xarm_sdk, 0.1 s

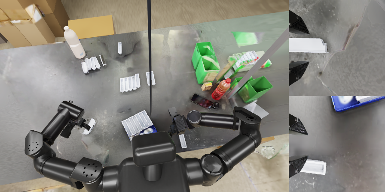R 258 -192 102, -1 -2 -100, 16 -99 1, 43. L 376 449 76, 0 0 -100, 47 88 0, 59. Camera -26 19 1268, 46 -2 -89, -9 -100 -2
right.set_servo_cartesian([257.7, -192.0, 101.5, 179.2, 0.9, 9.1])
right.set_gripper_position(355)
left.set_servo_cartesian([375.8, 449.0, 76.4, -180.0, 0.0, 152.0])
left.set_gripper_position(484)

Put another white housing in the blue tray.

right.set_servo_cartesian([215.3, -236.9, 95.8, 179.7, 0.8, 5.5])
right.set_gripper_position(382)
left.set_servo_cartesian([375.7, 449.0, 76.3, -179.9, -0.1, 152.0])
left.set_gripper_position(493)
